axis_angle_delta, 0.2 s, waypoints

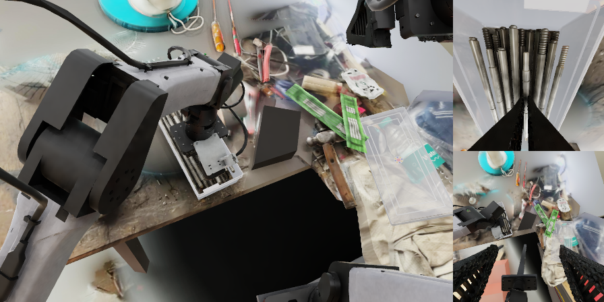R 276 -284 425, 48 -2 -88, -3 -100 1, 94. L 354 -84 36, 0 1 -100, -32 95 2, 7. Camera 27 -1 663, 44 -21 -87, -21 -97 13

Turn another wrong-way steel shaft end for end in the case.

right position: 0.0 0.0 0.0
left position: 0.7 -0.7 5.1; rotation: -0.73 -0.66 0.19 1.8; gripper: 0.0
